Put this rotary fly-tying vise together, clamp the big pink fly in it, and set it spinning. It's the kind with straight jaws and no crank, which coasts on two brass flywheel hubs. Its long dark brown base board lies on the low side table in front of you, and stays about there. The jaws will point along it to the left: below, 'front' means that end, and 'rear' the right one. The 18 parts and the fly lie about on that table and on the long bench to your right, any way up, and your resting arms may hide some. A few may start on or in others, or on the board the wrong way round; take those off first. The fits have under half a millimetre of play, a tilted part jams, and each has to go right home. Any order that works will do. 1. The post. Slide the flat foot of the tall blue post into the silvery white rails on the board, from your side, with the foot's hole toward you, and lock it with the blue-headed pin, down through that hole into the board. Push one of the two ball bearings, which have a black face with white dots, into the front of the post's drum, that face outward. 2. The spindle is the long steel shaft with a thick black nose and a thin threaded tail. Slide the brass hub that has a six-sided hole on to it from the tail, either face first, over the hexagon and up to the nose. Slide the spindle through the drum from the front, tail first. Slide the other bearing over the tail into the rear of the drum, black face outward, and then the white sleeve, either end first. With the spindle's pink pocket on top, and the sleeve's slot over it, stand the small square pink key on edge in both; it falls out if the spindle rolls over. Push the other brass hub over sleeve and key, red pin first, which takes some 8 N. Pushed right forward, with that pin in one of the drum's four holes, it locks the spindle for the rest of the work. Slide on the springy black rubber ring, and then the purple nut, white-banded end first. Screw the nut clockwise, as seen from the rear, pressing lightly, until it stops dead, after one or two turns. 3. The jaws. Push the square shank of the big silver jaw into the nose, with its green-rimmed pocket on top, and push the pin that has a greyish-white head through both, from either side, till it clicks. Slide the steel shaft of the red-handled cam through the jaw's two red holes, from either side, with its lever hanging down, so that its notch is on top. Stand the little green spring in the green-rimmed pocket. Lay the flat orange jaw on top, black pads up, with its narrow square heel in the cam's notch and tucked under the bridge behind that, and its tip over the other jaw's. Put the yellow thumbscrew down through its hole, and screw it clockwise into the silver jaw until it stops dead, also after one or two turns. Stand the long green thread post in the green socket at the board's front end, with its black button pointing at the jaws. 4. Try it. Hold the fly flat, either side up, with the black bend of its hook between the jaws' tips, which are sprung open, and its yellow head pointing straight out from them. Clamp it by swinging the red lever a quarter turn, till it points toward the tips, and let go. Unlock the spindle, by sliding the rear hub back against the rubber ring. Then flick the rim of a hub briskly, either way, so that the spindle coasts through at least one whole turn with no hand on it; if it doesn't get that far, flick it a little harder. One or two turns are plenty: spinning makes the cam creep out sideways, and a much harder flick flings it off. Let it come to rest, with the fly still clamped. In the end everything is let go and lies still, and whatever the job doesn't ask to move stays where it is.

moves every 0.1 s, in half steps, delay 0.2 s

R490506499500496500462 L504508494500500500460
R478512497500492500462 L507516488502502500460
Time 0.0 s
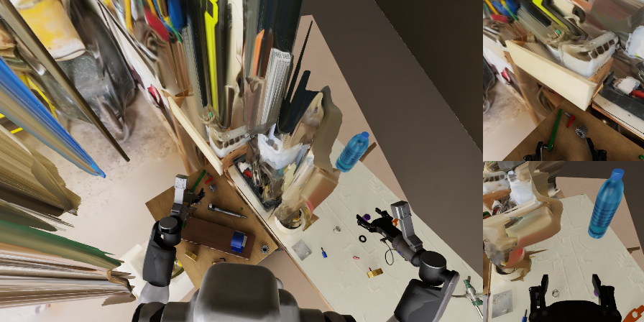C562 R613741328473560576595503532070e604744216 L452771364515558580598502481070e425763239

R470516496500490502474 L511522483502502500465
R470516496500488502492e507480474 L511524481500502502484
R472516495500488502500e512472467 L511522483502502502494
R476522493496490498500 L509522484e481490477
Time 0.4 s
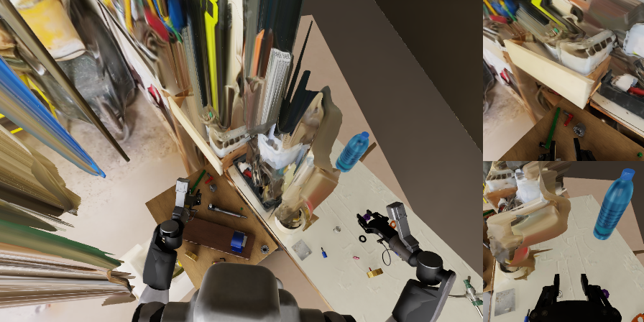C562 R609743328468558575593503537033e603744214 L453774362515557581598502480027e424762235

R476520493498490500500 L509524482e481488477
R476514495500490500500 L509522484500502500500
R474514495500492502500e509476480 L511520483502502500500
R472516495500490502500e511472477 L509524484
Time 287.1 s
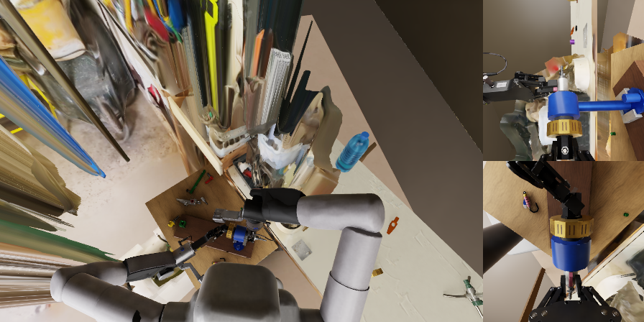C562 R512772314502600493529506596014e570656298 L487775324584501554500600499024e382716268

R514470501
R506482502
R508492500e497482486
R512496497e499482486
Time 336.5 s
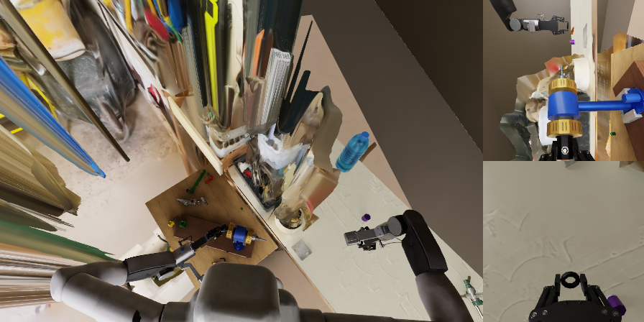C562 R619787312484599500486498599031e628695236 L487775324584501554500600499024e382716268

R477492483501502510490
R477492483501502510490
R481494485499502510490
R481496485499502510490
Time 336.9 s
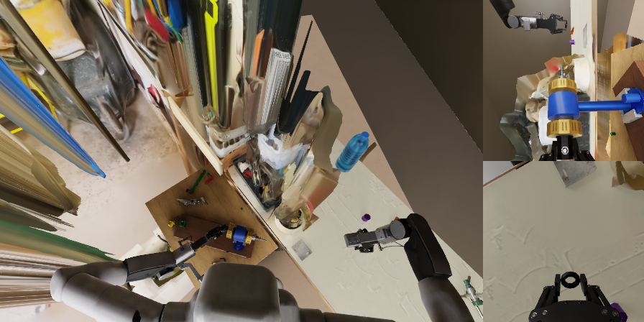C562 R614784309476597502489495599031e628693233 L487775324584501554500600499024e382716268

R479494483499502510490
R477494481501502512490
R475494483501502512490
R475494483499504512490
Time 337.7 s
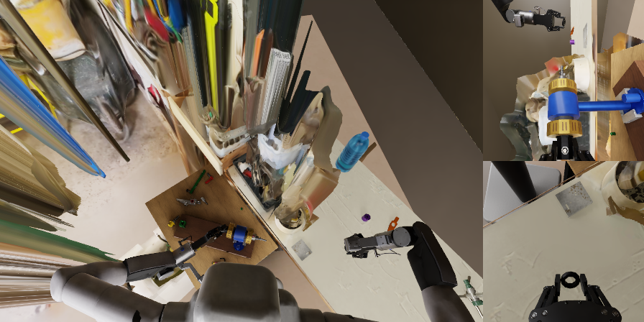C562 R604781304460592504494493600031e628691228 L487775324584501554500600499024e382716268

R473496485501502512490
R475496485499502512490
R473494487499502512490
R473494487499504512490
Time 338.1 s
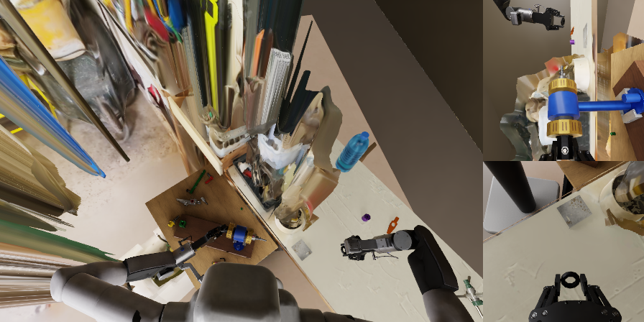C562 R600779302453588505496492600031e627690226 L487775324584501554500600499024e382716268

R473496487499504514490
R473498487499502514490e498486500
R473498489499502512490e498484500
R473498487499502512490
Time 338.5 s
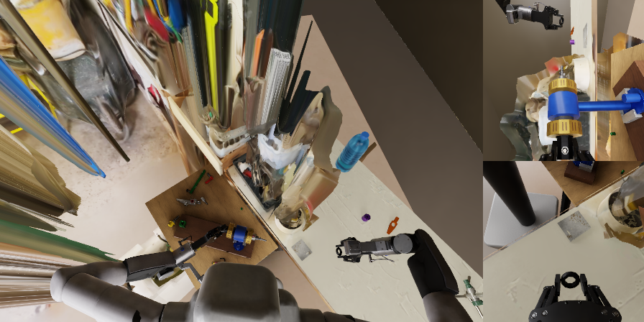C562 R594778301445583506499492600031e627689225 L487775324584501554500600499024e382716268

R471496487499502514490
R475496489499504512490
R476498491499504512490
R472498491501502512490
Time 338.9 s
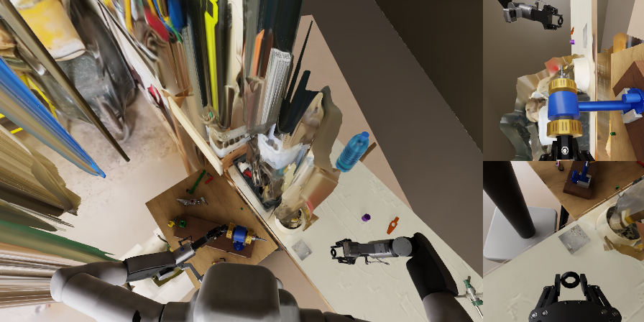C562 R588776300437578507501492600031e627687225 L487775324584501554500600499024e382716268

R472500491501502514490
R470498492499502514490
R472500493499504512490
R474498495499502512490
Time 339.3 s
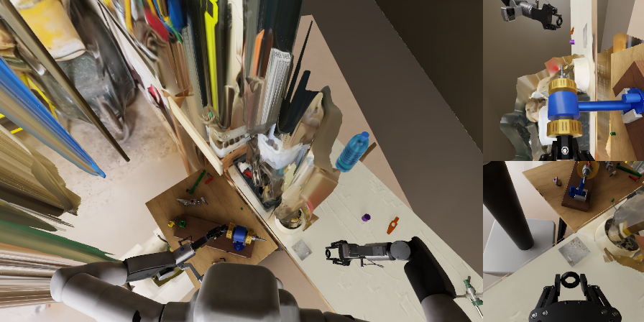C562 R582775299431571509504491600031e627687224 L487775324584501554500600499024e382716268

R474500493499502512490
R472500495499502514490
R468500496499502514490
R468500498499502514490
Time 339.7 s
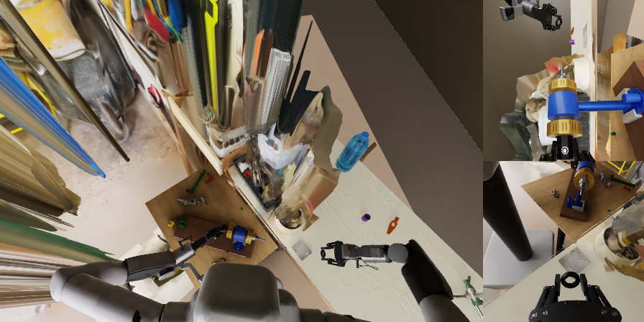C562 R577774298425565511507491599031e627687225 L487775324584501554500600499024e382716268

R468500498499502514490
R474502497499502512490
R472502497501502512490
R470502500501502512490
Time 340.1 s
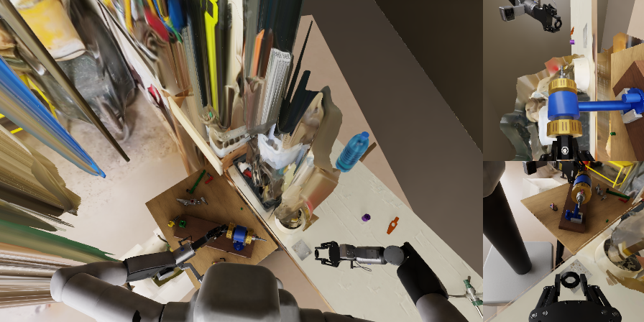C562 R571774298419557513510492599031e627688227 L487775324584501554500600499024e382716268

R468502500499502514490
R468500500499502514490
R470502500499502514490
R472502499499502512490
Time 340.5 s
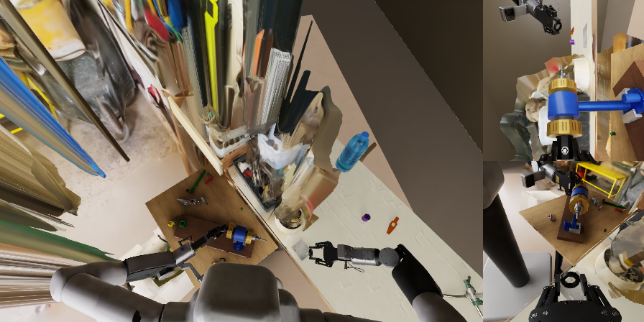C562 R565773299414550515512492599031e628690229 L487775324584501554500600499024e382716268

R472504501499502512490
R470504504499502514490
R470504504499502514490
R470504504499502512490
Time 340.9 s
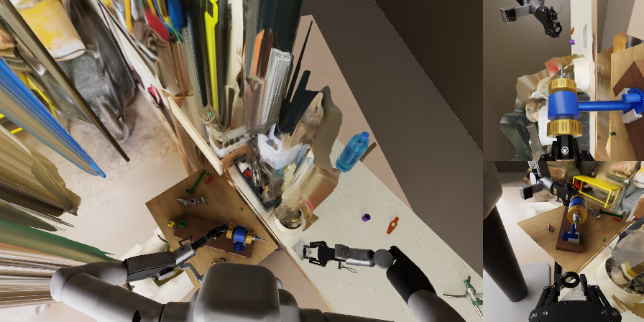C562 R560773300411542516515493599031e628692231 L487775324584501554500600499024e382716268

R470504506499502512490
R470504506499502514490
R470506506501502514490
R470506506499502512490
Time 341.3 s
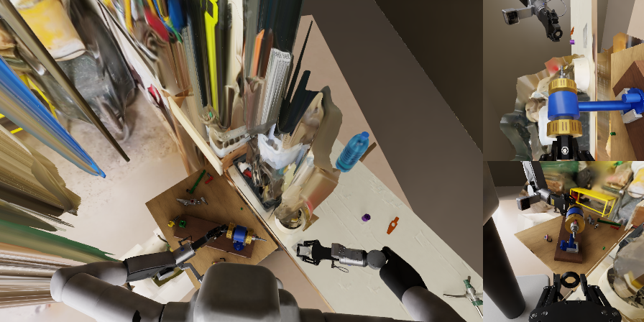C562 R554773302407533518517495598031e628695235 L487775324584501554500600499024e382716268

R470506506499502512490
R472506505499502512490
R472506505499502514490
R470506508499502514490
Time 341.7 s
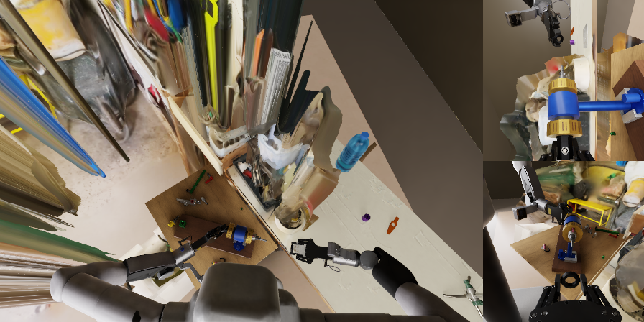C562 R548773304405524520520496598031e628699240 L487775324584501554500600499024e382716268

R480506503498502508490
R480506501500502508490
R476504505501502510490
R470506506499502512490
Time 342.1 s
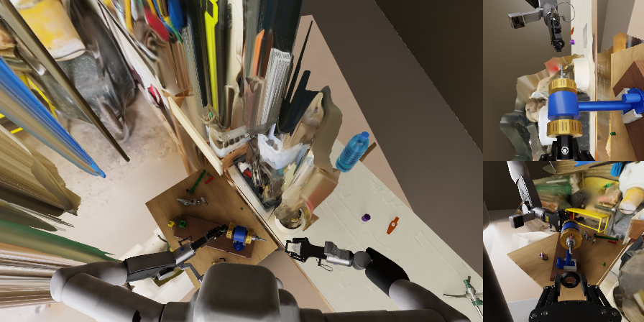C562 R544774305404517522522497598031e628703244 L487775324584501554500600499024e382716268

R472504505499502512490
R476506503499500510490
R478506505498502508490
R480506505498502508490
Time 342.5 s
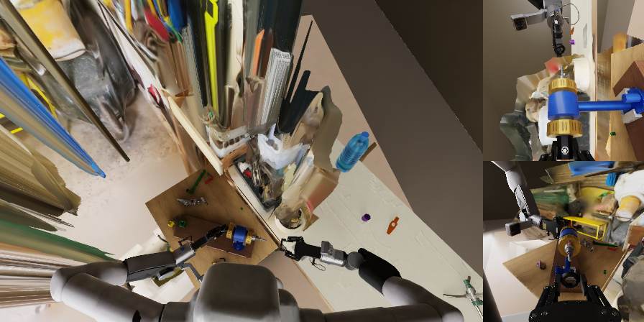C562 R539774307403509524524499597031e627707247 L487775324584501554500600499024e382716268

R482504501498500508490
R484504501
R486504501
R486504501500500502490
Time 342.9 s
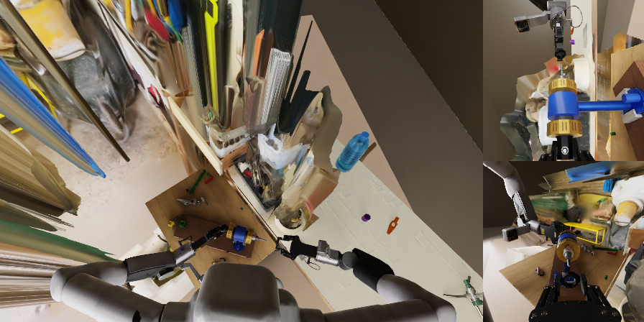C562 R535774308403504525525500597031e626711250 L487775324584501554500600499024e382716268

R486502501
R488502501
R490502501500500502490
R490502501
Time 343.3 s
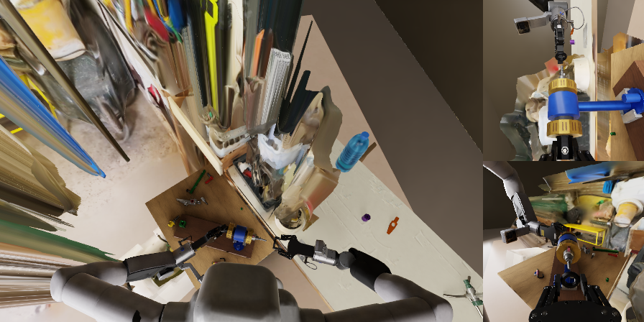C562 R533774309403503525525500597031e625712251 L487775324584501554500600499024e382716268

R490502501e498514496
R490502501498500502490e498514494
R490502499
R490504499
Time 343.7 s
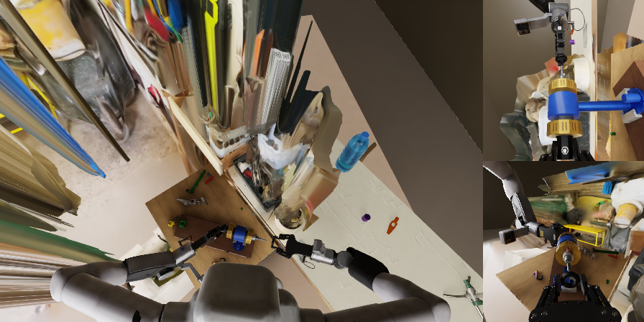C562 R531774310403502525525500597031e625713251 L487775324584501554500600499024e382716268

R490502503
R488500501500500502490
R488500501
R490500501
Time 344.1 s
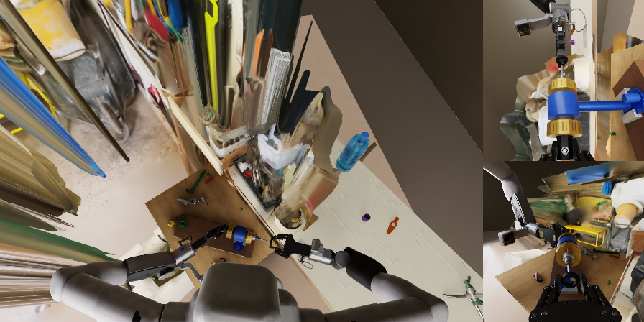C562 R529775310403502525525501597031e625715251 L487775324584501554500600499024e382716268

R494500500
R496500498
hold
hold
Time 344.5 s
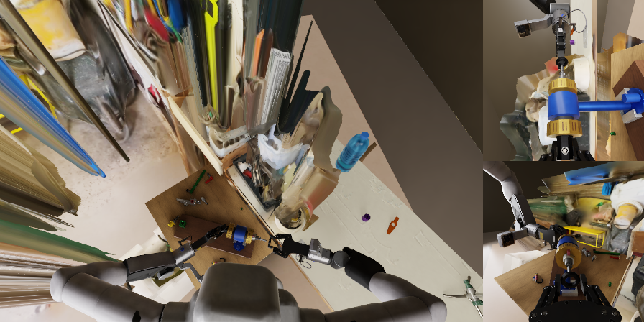C562 R528775310403501525525501597031e624716252 L487775324584501554500600499024e382716268

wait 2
R490502503500502502490
R484500505
R484498503502500502490
R486498503
R488500503
R488500503
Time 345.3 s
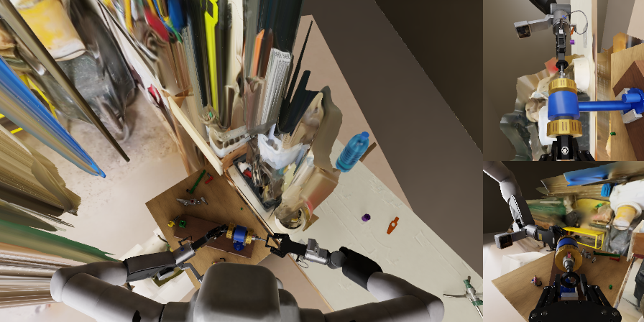C562 R525775311404500526526501596031e624717253 L487775324584501554500600499024e382716268

R490500503
R490498503
R490500503
R490498503
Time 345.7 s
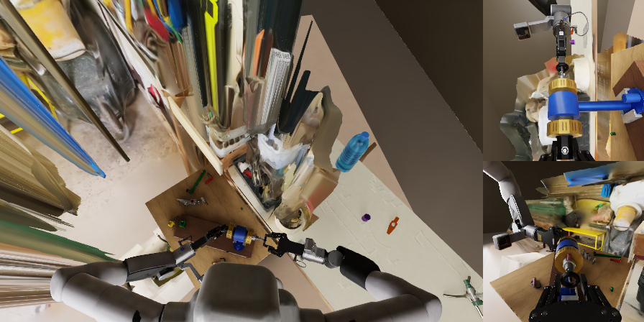C562 R523775311404500526526501596031e623718253 L487775324584501554500600499024e382716268

R494498502
R494498502
R492500502
R490498503
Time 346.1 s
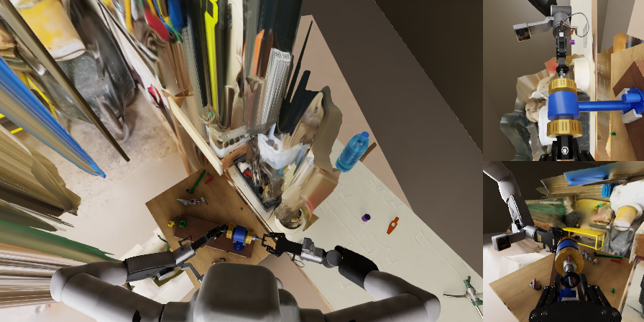C562 R522775312403500526526501597031e623718254 L487775324584501554500600499024e382716268

R490498503
R492498504
R492498504e498510494
R490498504e498510494
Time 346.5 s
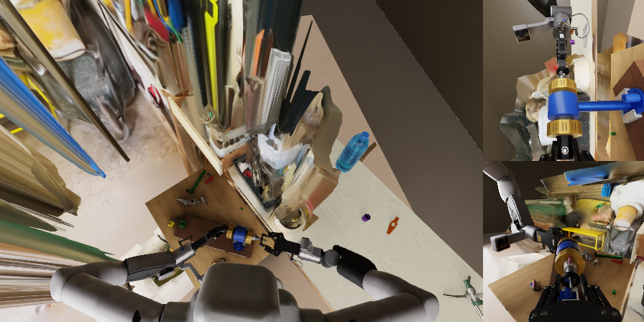C562 R520775312403500526526501597031e623719254 L487775324584501554500600499024e382716268

R494500498
hold
hold
hold
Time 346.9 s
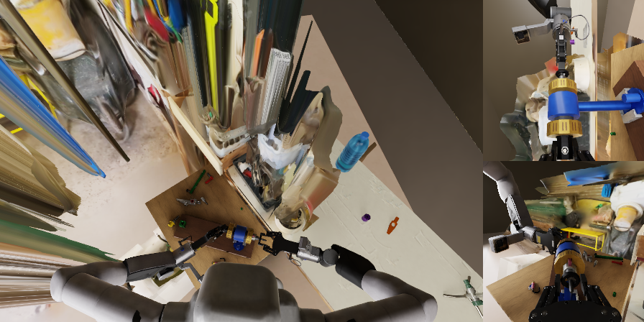C562 R519775312403500526526500597031e622720254 L487775324584501554500600499024e382716268

hold
R496500502
R492500502
R492500502498498498490
R492498502
R492496504
R490498503
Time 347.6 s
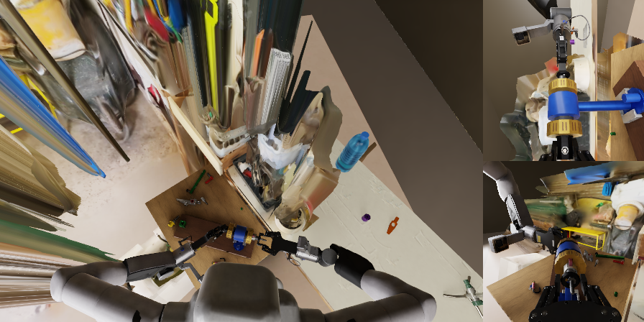C562 R518775313403500526526501597031e622721254 L487775324584501554500600499024e382716268

R490500503
R494500500
hold
hold
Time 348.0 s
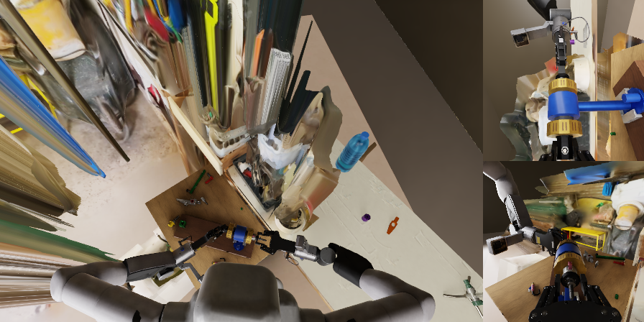C562 R516775313403500526526501597031e622721255 L487775324584501554500600499024e382716268

hold
R496500500
R494500502
R494500502
R496500500
hold
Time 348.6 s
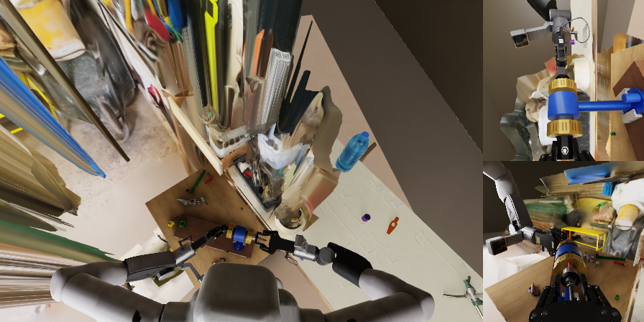C562 R515775314403500525525501597031e621721255 L487775324584501554500600499024e382716268

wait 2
R498500500500500500514
R498500500500500500512
R500500500500500500510
hold
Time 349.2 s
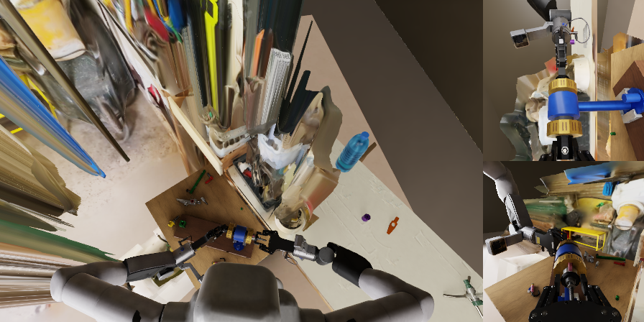C562 R515775313403501525525501597036e621722255 L487775324584501554500600499024e382716268

hold
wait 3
R512500497
R524500495
R532502492
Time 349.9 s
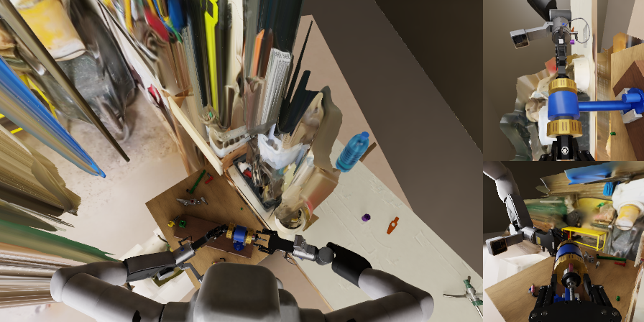C562 R515774313403500525525501597042e621721255 L487775324584501554500600499024e382716268

R532504492
R530506492
R530506494498500496500
R532506498498498494500
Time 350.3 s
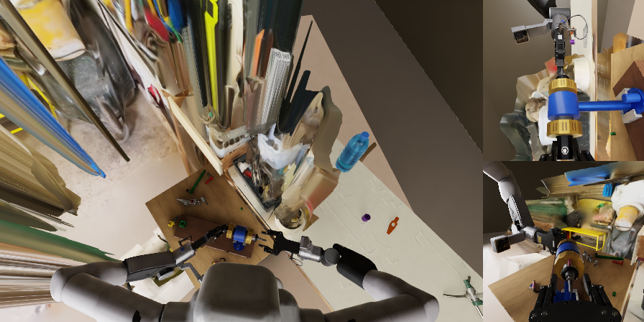C562 R521774312403500525525501597042e623719253 L487775324584501554500600499024e382716268

R532504502500498492500
R532504504500500492500
R532502504500500492500
R532502504500500492500
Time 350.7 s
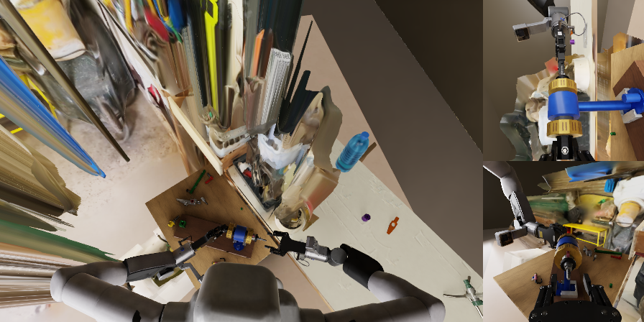C562 R526775312403504524524501597042e624716251 L487775324584501554500600499024e382716268

R526502507502500494500
R524502509500500492500
R526502509499498488500
R531500510501498488500
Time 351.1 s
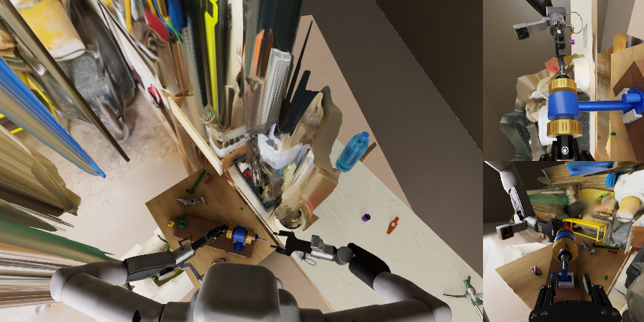C562 R532776312403509523523500597042e625713250 L487775324584501554500600499024e382716268

R531500510501498488500
R531502510499498488500
R531502512499500488500
R529502513499500490500
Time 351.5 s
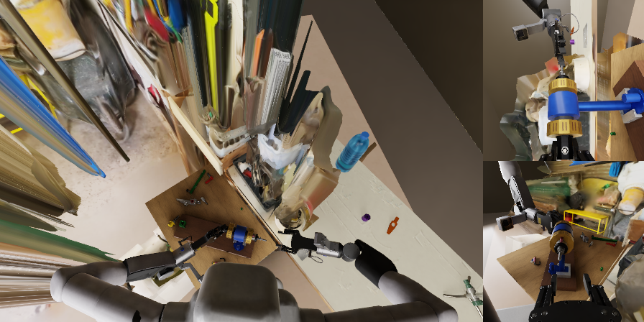C562 R537776313404517521522499598042e626710248 L487775324584501554500600499024e382716268

R529500511499498490500
R531502510499498488500
R531500512501500488500
R531502510501498488500
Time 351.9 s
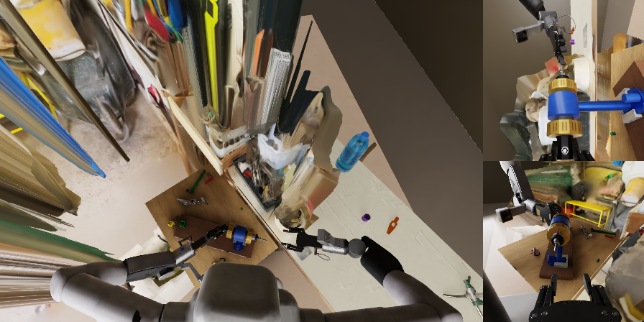C562 R543777315405525520520498598042e627707247 L487775324584501554500600499024e382716268

R531502510499498488500
R533502512499500488500
R529500511501498490500
R529500511501498490500
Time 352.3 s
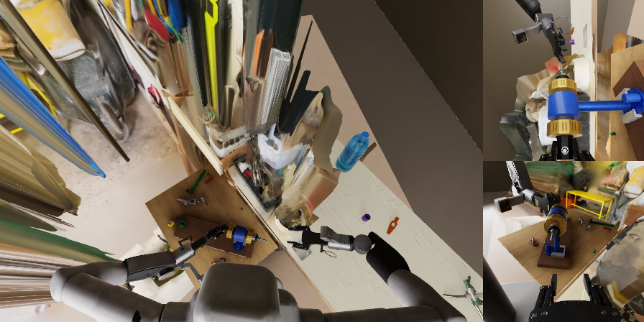C562 R549778316407533519519497598042e627705246 L487775324584501554500600499024e382716268

R531502510499498488500
R533502510499500488500
R531500512499500488500
R531502510499498488500
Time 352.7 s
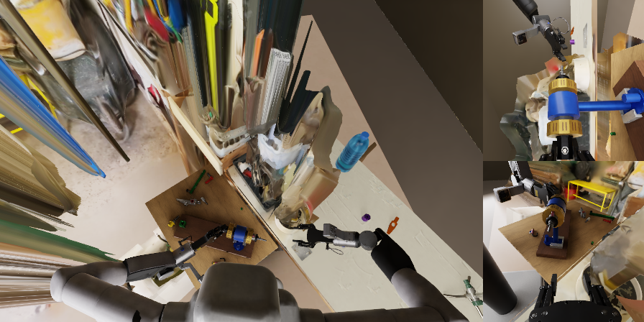C562 R554778318410540517517496599042e628704245 L487775324584501554500600499024e382716268

R531500512501498488500
R529500511501498488500
R529500511499498490500
R531502512499500490500
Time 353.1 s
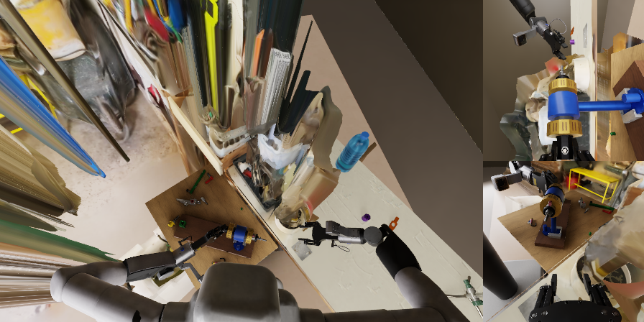C562 R560779319413547515515495599042e628702245 L487775324584501554500600499024e382716268

R531502512499500488500
R531500510499498488500
R531500512501498488500
R531500512501498488500
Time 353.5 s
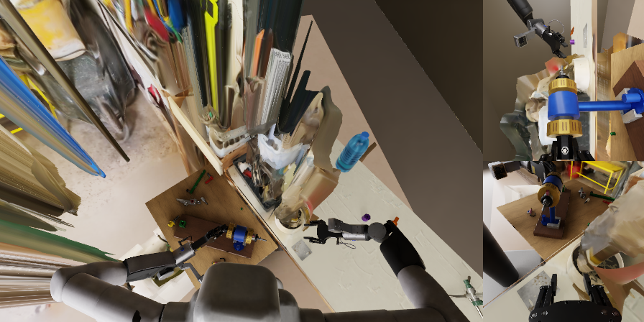C562 R566780321417554514513495599042e628702244 L487775324584501554500600499024e382716268

R529500511499498490500
R529500511499500490500
R529502511499500488500
R529500511499498488500
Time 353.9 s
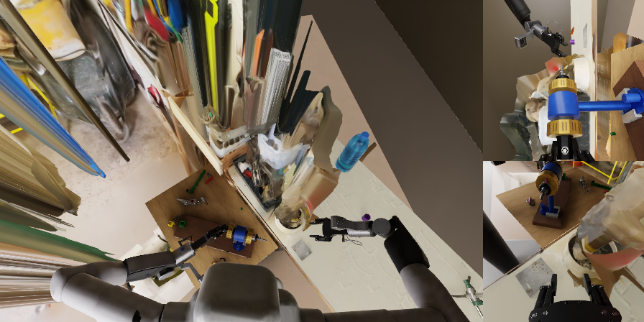C562 R572780323421561512511494599042e628701245 L487775324584501554500600499024e382716268

R531500512501498490500
R529500513501498490500
R529502511499498488500
R525500511499498490500
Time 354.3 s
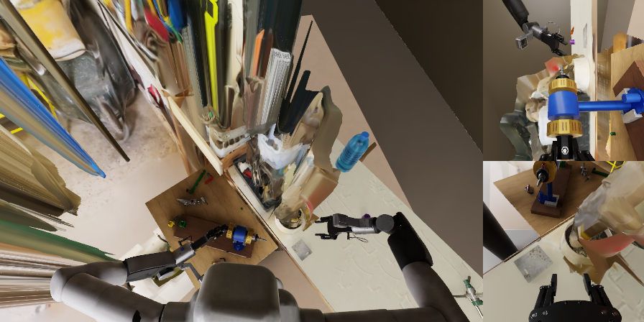C562 R578781324426567511509494599042e628701245 L487775324584501554500600499024e382716268

R525500511499498490500
R527500511499498488500
R527500513499498490500
R527500513501498490500
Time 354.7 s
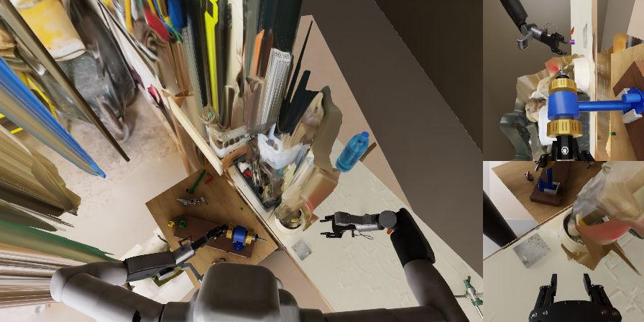C562 R583782325432573509507494600042e628701246 L487775324584501554500600499024e382716268

R529502513501498488500
R529500511499498488500
R525498511499500490500
R525500511499500490500
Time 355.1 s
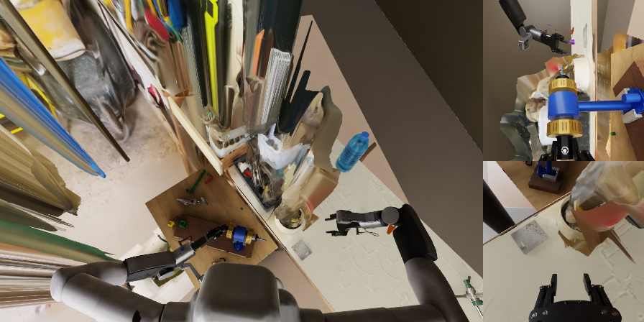C562 R589782327438578508505494600042e628702247 L487775324584501554500600499024e382716268

R527500511499498490500
R527500513499498490500
R527500513499498490500
R527500511499498490500
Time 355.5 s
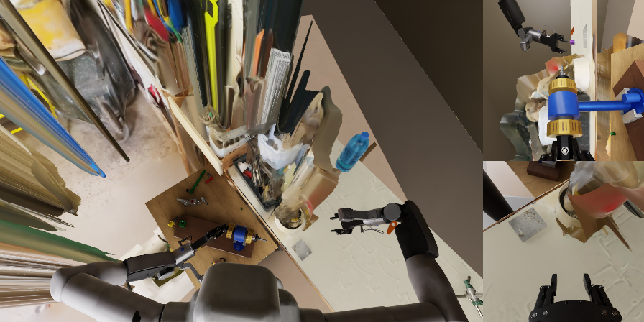C562 R595783329444583507504494600042e627702249 L487775324584501554500600499024e382716268

R529500513499498488500
R525500511501498490500
R525500511501498490500e499488512
R527502511499498490500e499488514
